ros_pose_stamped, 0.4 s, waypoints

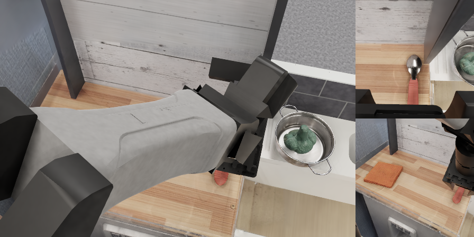R 296 -128 45, 54 0 -84, 0 -100 0, 42. Camera -12 -128 603, 55 14 -82, 25 -97 0
pose: {position: {x: 0.2961, y: -0.1276, z: 0.0446}, orientation: {x: 0.960, y: 0.002, z: 0.280, w: 0.001}}
gripper: {position: 0.0415}

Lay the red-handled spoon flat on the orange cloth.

pose: {position: {x: 0.2921, y: -0.1233, z: 0.0365}, orientation: {x: 0.961, y: -0.003, z: 0.275, w: -0.003}}
